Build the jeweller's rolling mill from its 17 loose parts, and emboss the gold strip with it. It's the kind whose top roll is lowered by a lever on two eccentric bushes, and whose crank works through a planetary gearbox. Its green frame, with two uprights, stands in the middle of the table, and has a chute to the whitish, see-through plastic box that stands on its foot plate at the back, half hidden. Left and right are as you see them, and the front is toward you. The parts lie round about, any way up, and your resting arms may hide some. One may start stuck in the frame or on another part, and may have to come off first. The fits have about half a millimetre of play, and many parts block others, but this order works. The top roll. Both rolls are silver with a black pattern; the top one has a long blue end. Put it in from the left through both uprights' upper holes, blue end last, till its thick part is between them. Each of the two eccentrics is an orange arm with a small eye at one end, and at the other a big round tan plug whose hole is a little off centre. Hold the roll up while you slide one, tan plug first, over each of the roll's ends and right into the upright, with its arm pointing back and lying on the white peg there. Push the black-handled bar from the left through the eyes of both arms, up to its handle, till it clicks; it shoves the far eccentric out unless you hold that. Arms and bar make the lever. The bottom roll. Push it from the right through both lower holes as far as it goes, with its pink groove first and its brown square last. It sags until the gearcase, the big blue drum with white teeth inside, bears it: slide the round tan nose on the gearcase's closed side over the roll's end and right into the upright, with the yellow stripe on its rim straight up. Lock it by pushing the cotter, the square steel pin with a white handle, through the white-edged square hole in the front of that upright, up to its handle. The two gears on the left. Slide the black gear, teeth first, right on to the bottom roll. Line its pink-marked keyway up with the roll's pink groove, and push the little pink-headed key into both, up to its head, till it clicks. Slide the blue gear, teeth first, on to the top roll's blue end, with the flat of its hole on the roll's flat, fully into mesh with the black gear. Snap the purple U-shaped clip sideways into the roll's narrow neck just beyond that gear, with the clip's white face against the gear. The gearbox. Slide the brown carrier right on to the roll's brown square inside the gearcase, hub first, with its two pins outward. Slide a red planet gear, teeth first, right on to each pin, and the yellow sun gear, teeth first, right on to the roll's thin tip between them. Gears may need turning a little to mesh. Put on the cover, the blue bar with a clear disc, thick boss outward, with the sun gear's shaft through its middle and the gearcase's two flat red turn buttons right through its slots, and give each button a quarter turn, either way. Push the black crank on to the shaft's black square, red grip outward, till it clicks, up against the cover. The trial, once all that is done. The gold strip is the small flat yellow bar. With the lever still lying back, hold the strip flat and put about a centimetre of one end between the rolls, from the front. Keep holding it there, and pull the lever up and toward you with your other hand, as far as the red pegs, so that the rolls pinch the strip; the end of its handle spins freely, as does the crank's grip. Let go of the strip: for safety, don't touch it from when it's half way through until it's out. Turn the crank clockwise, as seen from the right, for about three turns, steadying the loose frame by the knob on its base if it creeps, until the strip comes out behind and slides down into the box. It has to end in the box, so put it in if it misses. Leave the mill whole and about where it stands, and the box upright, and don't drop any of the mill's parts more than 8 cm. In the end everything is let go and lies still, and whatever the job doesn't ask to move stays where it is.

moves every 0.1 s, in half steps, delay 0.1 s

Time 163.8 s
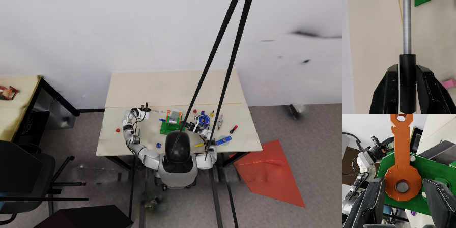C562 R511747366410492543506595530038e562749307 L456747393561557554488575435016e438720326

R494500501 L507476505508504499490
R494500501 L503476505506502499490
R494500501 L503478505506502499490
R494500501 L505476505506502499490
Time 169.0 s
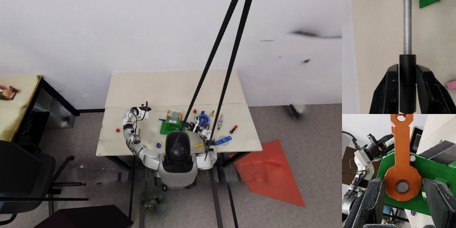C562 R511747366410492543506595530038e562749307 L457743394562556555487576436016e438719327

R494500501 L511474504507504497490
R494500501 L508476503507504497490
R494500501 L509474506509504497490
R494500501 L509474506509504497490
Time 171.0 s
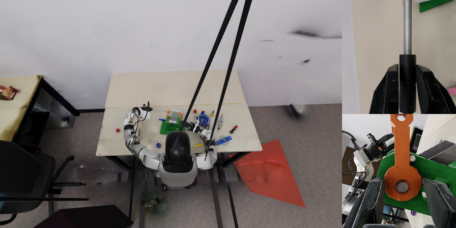C562 R511747366410492543506595530038e562749307 L459744394562556555487576437016e437720325

R494500501 L513470504509504497490
R494500501 L516472503509504497490
R494500501 L516472503509504495490
R494500501 L518472503509504495490
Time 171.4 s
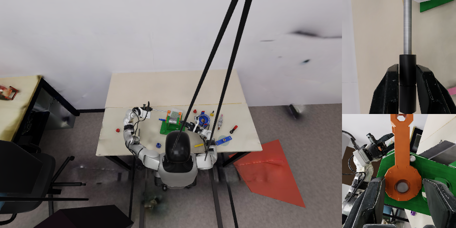C562 R511747366410492543506595530038e562749307 L459744394561556555488576436016e437721325

R494500501 L520472501509506495490
R494500501 L500500500500500500490
R494500501
R494500501 L502496500
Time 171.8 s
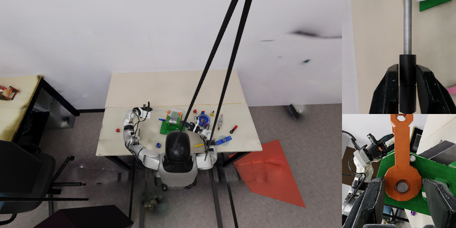C562 R511747366410492543506595530038e562749307 L459745394560557555488575435016e436721324

R494500501 L506488503
R494500501 L508484503
R494500501 L508482503
R494500501 L503480505506502499490
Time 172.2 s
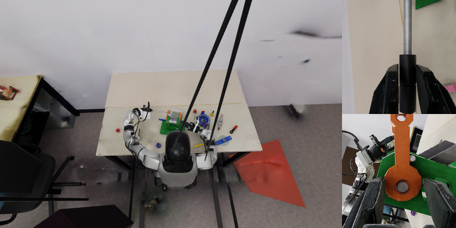C562 R511747366410492543506595530038e562749307 L459746393560558555488575434016e436721324

R494500501 L497480506506502499490
R494500501 L497480506506502499490
R494500501 L501480506506504499490
R494500501 L508478503506506499490
R494500501 L510478504507504497490
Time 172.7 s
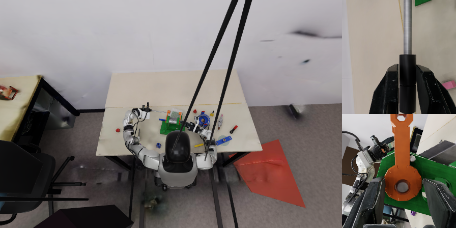C562 R511747366410492543506595530038e562749307 L457747393560558555488574434016e437721325

R494500501 L510476504507504497490
R494500501 L509476506507504497490
R494500501 L507474505507504497490
R494500501 L507474505507504497490
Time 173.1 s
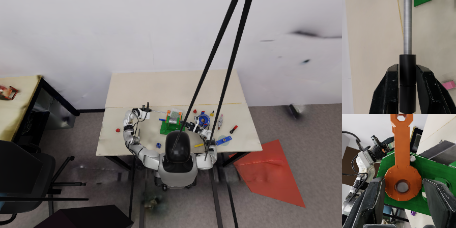C562 R511747366410492543506595530038e562749307 L457747393560559555488574434016e437721325

R494500501 L509474506509504497490
R494500501 L511474506509504497490
R494500501 L511474506509504497490
R494500501 L511476506507504497490
